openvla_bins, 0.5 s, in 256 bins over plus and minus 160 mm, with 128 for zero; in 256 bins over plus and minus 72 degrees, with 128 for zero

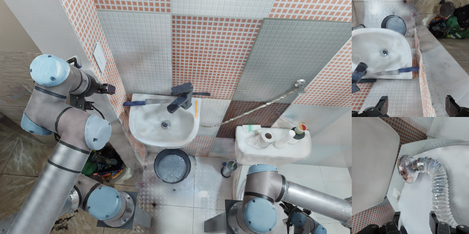R 728 588 1444, -23 -17 96, 24 94 22, 47. L -292 -99 799, 4 3 100, -100 -7 4, 88. Camera 1069, 0 -49 -87

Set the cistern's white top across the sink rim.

132 37 125 169 127 134 140 128 128 128 128 128 128 255
